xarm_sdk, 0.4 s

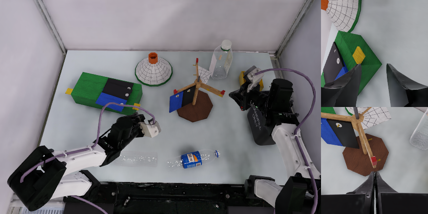R 334 -229 221, 72 61 -33, 65 -76 0, 2. L 288 131 101, 78 -47 -41, -60 -36 -72, 35. Camera -180 27 983, 51 2 -86, 2 -100 -1
right.set_servo_cartesian([334.5, -229.3, 221.2, 179.7, -70.7, 40.6])
right.set_gripper_position(19)
left.set_servo_cartesian([288.3, 130.7, 101.0, -119.8, -34.4, -103.3])
left.set_gripper_position(330)

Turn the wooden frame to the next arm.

right.set_servo_cartesian([333.8, -198.7, 208.8, 178.8, -66.7, 28.5])
right.set_gripper_position(0)
left.set_servo_cartesian([303.4, 223.4, 110.6, -107.7, -0.5, -96.9])
left.set_gripper_position(360)
